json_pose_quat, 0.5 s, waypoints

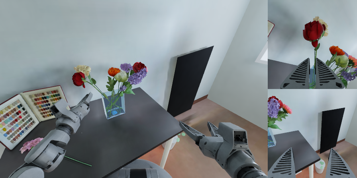R 215 -258 197, 93 0 -36, -1 -100 -2, 119. L 392 284 232, 100 -5 -4, -2 -82 58, 18. Base. Camera -117 23 602, 84 0 -54, 0 -100 0
{"right": {"position": [0.215, -0.258, 0.197], "rotation": [0.004, -0.823, 0.011, -0.568], "gripper": 0.119}, "left": {"position": [0.392, 0.284, 0.232], "rotation": [0.227, 0.692, 0.203, 0.655], "gripper": 0.018}, "base": [0.000, 0.000, 0.000]}

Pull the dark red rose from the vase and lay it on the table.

{"left": {"position": [0.401, 0.276, 0.237], "rotation": [0.223, 0.686, 0.188, 0.666], "gripper": 0.020}}
